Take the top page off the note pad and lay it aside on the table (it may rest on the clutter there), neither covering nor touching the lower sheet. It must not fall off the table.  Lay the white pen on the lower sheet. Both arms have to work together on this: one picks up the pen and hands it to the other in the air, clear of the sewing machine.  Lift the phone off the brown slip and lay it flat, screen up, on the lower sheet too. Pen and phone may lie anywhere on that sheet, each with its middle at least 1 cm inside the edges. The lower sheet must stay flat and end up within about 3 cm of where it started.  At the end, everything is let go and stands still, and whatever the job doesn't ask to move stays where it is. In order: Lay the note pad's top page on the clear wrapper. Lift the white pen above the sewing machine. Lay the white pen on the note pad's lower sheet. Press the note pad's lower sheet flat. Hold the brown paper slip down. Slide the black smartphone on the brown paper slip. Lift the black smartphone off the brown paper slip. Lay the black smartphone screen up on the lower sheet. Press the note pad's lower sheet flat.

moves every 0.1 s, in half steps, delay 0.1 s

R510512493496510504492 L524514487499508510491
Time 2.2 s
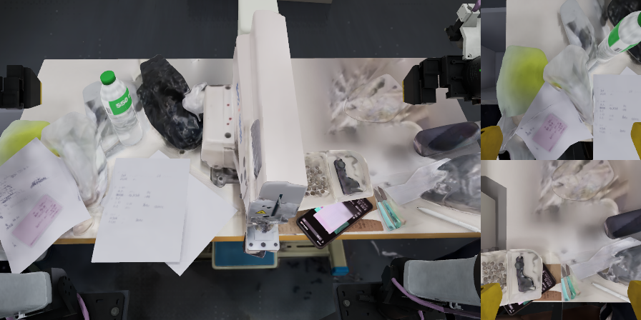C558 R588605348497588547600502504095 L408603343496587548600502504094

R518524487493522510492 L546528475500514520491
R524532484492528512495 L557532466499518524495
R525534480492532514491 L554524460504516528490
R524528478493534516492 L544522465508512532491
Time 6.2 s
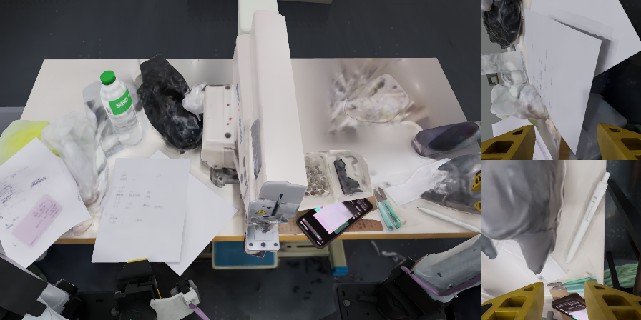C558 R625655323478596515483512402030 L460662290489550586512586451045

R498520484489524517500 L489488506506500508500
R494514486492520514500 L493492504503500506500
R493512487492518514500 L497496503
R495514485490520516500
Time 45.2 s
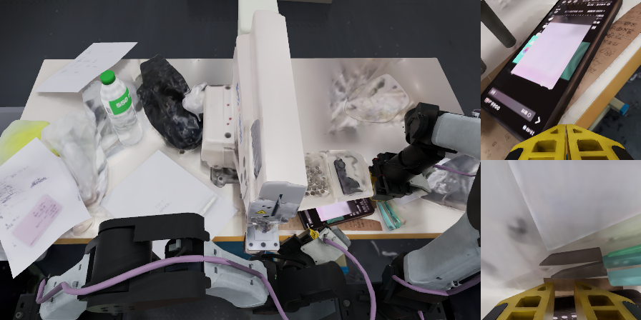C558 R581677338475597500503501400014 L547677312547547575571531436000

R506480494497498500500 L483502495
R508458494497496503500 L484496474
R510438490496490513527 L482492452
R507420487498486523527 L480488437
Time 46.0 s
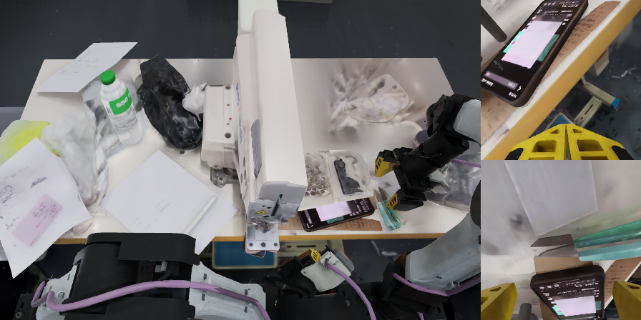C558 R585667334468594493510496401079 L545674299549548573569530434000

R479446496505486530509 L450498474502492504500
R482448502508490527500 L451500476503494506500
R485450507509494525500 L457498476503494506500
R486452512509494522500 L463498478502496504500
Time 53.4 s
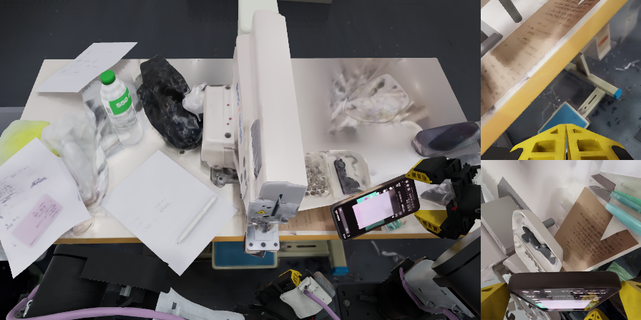C558 R587644321444568547536571439083 L534672289545548575570533437000

R474392530527510515490
R471374536530512515490 L474466481509504503519
R467362540533516518490 L450432460517508505519
R464342546536518518490 L429400449526512508532
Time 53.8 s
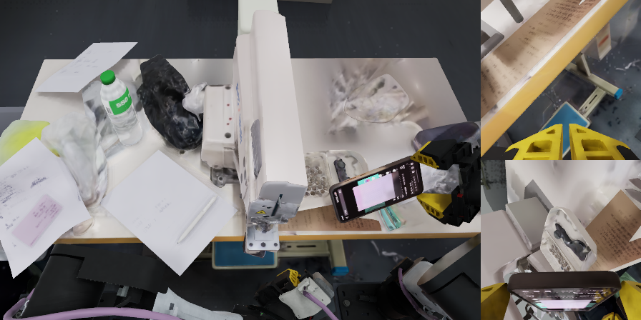C558 R584630326446561557534579448083 L531669287546547575569535436018

R463330550537520516490 L425386451530512509519
R464326552537522516490 L420392479533508518524
R469328553537522516490 L412402502535506525515
R469334553534522516490 L410406522536504532540
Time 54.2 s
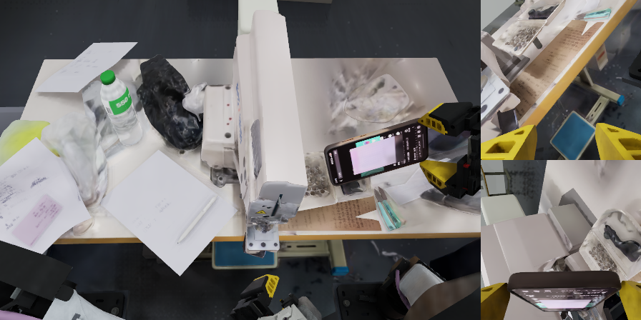C558 R579612331450553568530585457083 L522651279552538576565540435046

R472336553534520513490 L410404530536506534540
R470340552534518510490 L413402536535506536529
R476342549533520506490 L413402542533506537509
R473348546531520502490 L415404546534506540500
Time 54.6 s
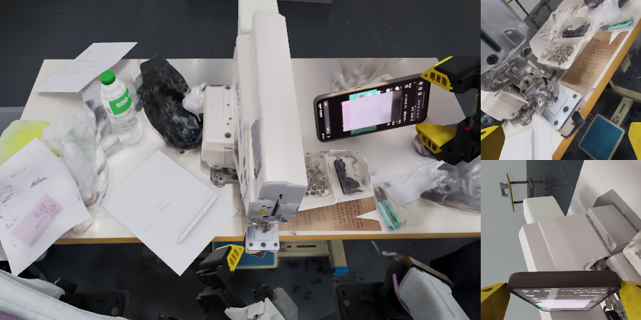C558 R571593337450542576523591464083 L510632283552532579560553440092

R470350540534522499490 L418404552535506542500
R464358535532520498490 L422398553532506542500
R464364532531520499490 L426390554532504539500
R470382529528520499490 L436398547528502535500
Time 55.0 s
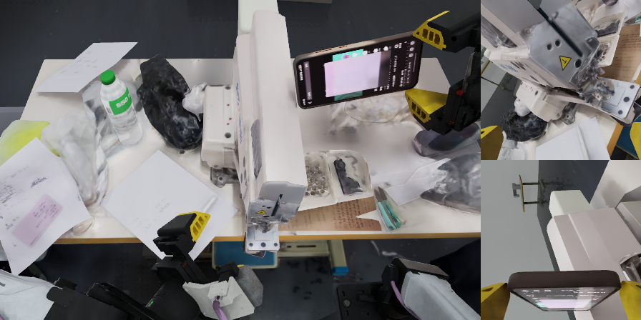C558 R561578339451537579522593470083 L497615290551529581550567445093

R475396526527518501490 L444414541525502535500
R476404522527518501490 L453428538522502535500
R491412519527518501490 L470452526516502529500
R482414510527512504490 L470450526515502525500
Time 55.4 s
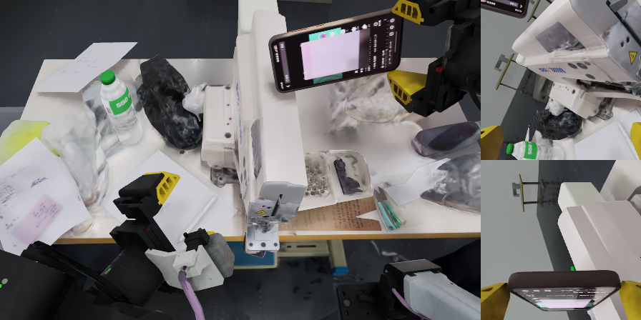C558 R551572341451538578524592470083 L487600297548526584541578453093

R473422505523510505490 L467444526513500524500
R459418500523506505490 L461432532513500524500
R469420501523506508490 L471442525510500518500
R469430501519506509490 L471444525509500520500
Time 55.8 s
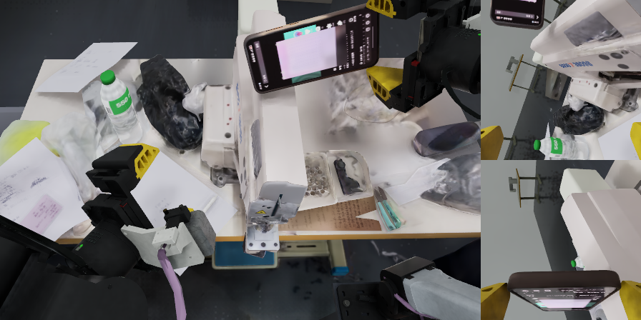C558 R541570339448540575526592470083 L481590301545524586536583458093

R460442495514504511490 L471446525510498524500
R442444489512500511490 L465436531510498524500
R456440494514500514490 L476452522508500518500
R459440497513504515490 L476454522508500521500
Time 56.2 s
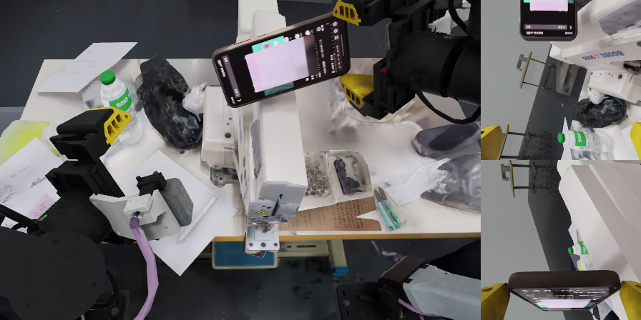C558 R533571336444544571529590468083 L475582305541522589532587463093

R456440497512504517490 L475450523506500522500
R440440490512500517490 L472438526506500522500
R449440496512500520490 L481450520505502518500
R460442504512504520490 L497476509502506516500
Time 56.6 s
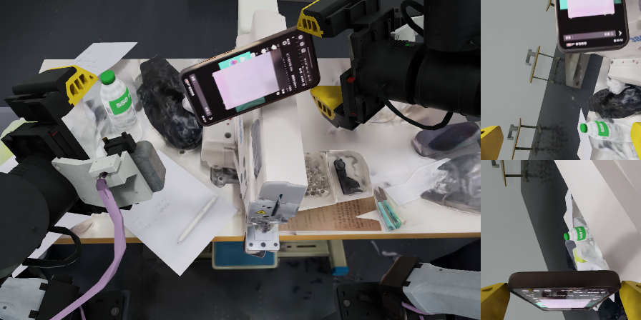C558 R523573332441547565532588466083 L468572310535521591529591468093

R469438506513506521490 L511498500499508513500
R468432505513504521490 L520504497497508511500
R469430504515502522490 L520502497497506506500
R475430506515504522490 L520500497496506504500
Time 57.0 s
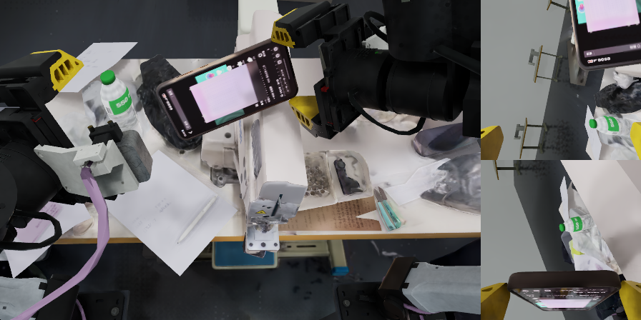C558 R515575330439550561534587463083 L466570311535521591524592470093

R482432510516506521490 L518500498496506502500
R483430512516506521490 L516500498
R482428513516506521490 L510500498
R483428512516504521490 L507498498
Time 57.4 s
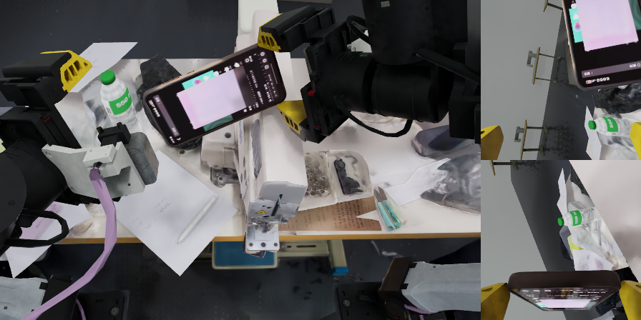C558 R513576329438551560534586462083 L467571311536523590521592468093

R483430512515504522490 L503496500
R489432512516506521490 L501496501
R493430513516506521490 L500496500
R495428514518506522490
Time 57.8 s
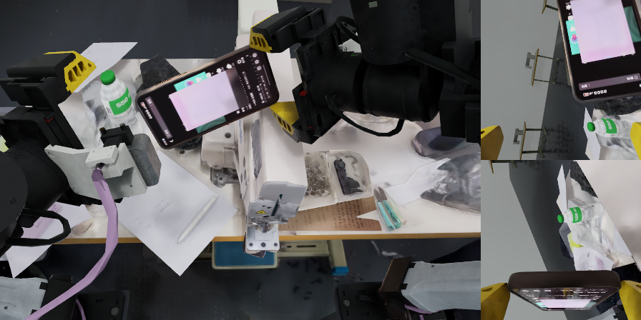C558 R511576328437551558534586462082 L468571311537523590521592467093

R498428517518506522490
R498430517518506522490
R498430517519506521490
R498434517517506519490
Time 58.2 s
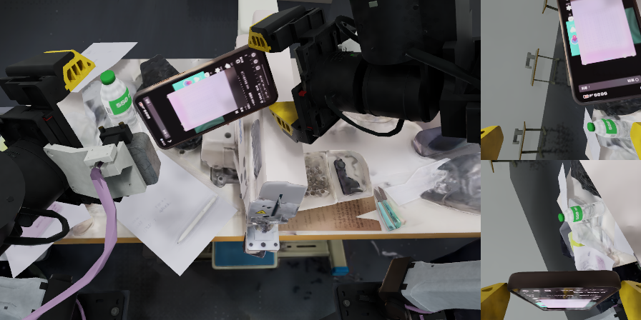C558 R510574328436550559533587462082 L468570311537523590522592467093

R498444514515506517490
R495462511510504512490
R493480507506502508490
R494494506
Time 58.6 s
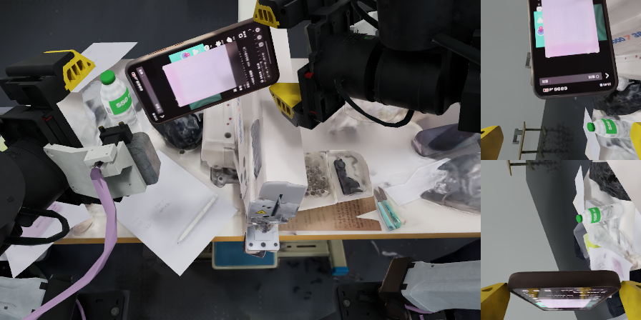C558 R510567330435541564526591467082 L468570311537523590522592467093

R496500502
R497506500
R499508499
R500510500
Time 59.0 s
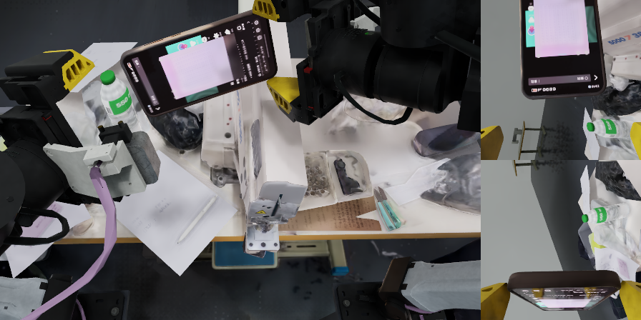C558 R510566330434539564524592468082 L468570311537523590522592467093

R500510500
R499508499
R499508499
R500504497
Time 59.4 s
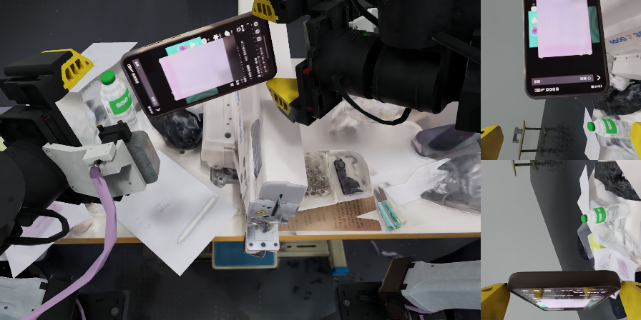C558 R510566330434540564525592468082 L468570311536523590522592468094

R500504500
hold
hold
L505512524500498497500
L510522548500498494500
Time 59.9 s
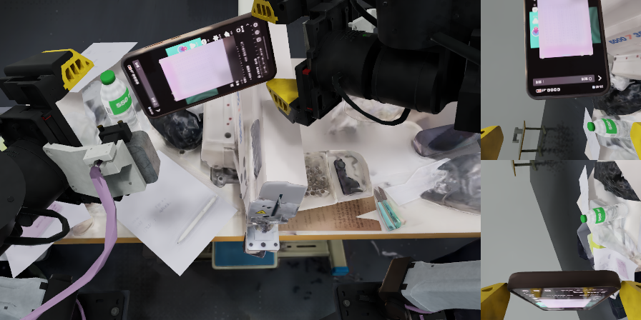C558 R510567330434540564525591468082 L468570311536523590523592468094

L514526544
L535514527500510497500
L554498516501516496500
L558500514500514497500
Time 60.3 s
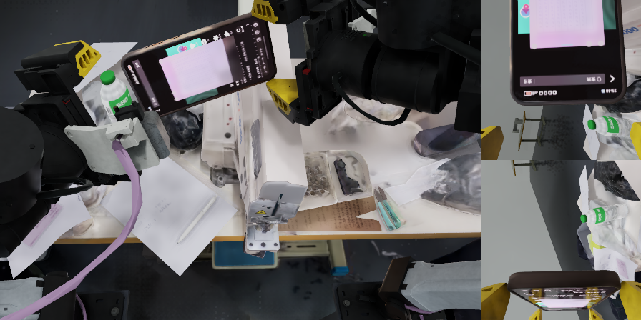C558 R510567330434540564525591468082 L468572319532522592527591469094

L554504513500510500500
L554508507499510504500
L538506503500510503500
L526498502500508500500
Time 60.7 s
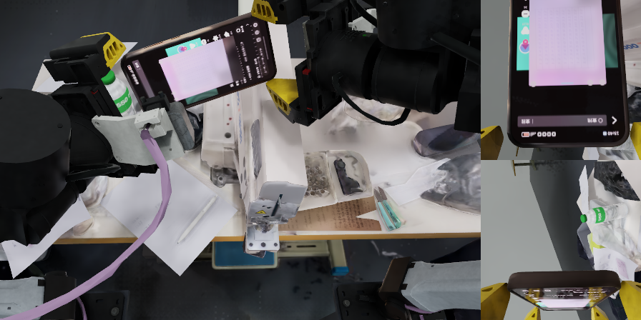C558 R510567330434540564525591468082 L476574321533523592524592468094

L520492502500506497500
L520492502500506497500
L524492504500506500500
L526494505500506500500
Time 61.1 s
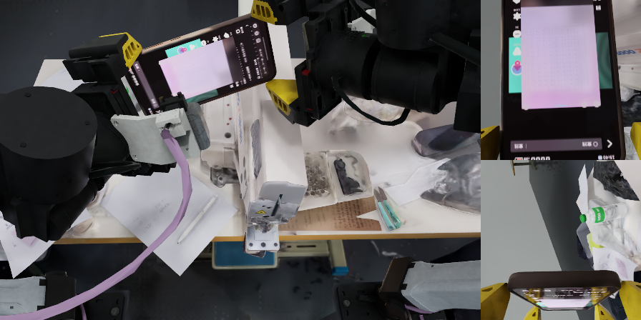C558 R510567330434541564525591468082 L478574321533523592525592468094

L521494504501506499500
L514494502500506497500
L508494500500506497500
L507496498500506500474
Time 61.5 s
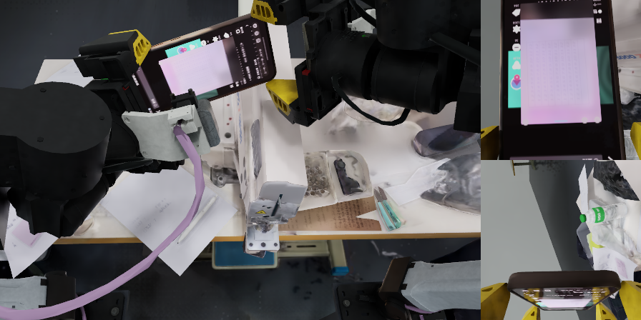C558 R510567330434541563525591468082 L480573322533522592525592468094

L507496498500506500474
L507498498500506500486
L507498498500506500486
L507498498500506500486
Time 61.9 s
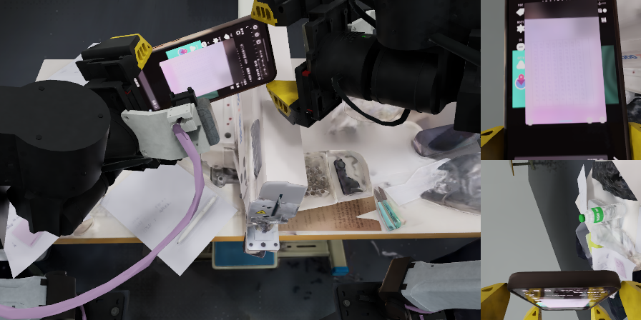C558 R510567330434541563525591467082 L480573322533522592525592469083

L506498497
L506498497
L506498497
L506498497
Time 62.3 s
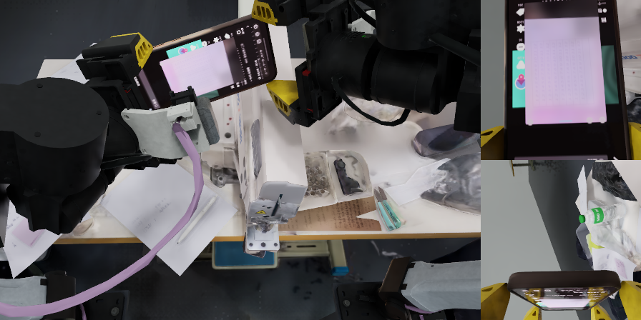C558 R510567330435541564525591467082 L480573323534522591525592468083

L506500497
L503500497
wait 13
L504502498
R500500500500500500514
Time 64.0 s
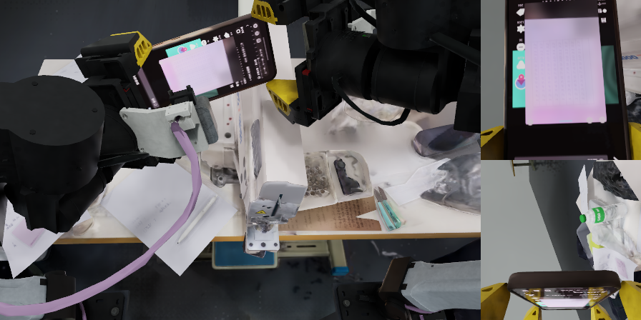C558 R510567330434541564525591467082 L480573323534522591525592469083

R500500500500500500513
R500500500500500500510
R503504500 L496500504
R503504500 L493500504501494501490
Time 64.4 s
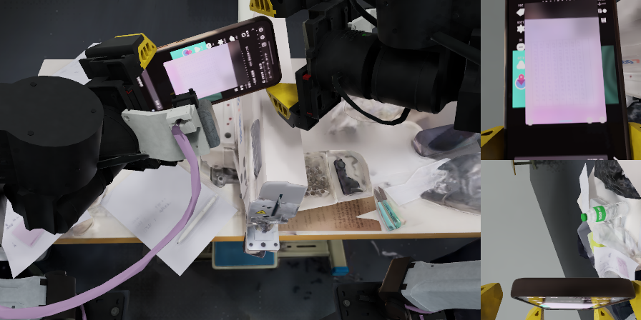C558 R509567330434540563524591468094 L481573322537523590524591467083

R503504500 L493500504501494501490
R531500508 L493500504501494501490
R560496518 L493500504501494501490
R564494517 L494500506
R567498505 L465514499494494497490
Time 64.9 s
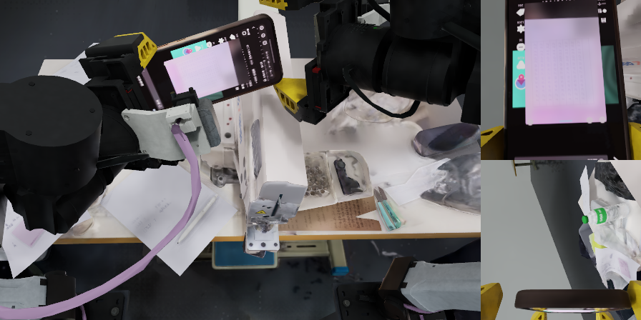C558 R516565334435538566521592467094 L482572322538522590525591467083

R558508492498492493500 L436522494487492490490
R558520489496490490500 L409524491481490482490
R542530490493492487500 L422508492485490481490
R545538479491490486500 L429524496481488479490
